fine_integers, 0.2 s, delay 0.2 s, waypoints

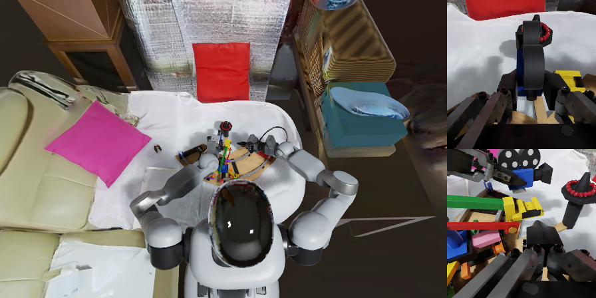R 600 -62 190, 41 80 -43, 88 -48 -6, 0. L 632 52 189, 80 -18 -57, -20 -98 4, 28. Camera -80 34 1396, 47 -1 -88, -2 -100 -1
59983,-6239,19041,-19574,-11091,-11894,0,63236,5219,18859,26649,-2436,13927,2794

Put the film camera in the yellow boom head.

59954,-6241,19028,-19613,-11073,-11893,0,63583,4251,18592,26625,-3018,14189,0
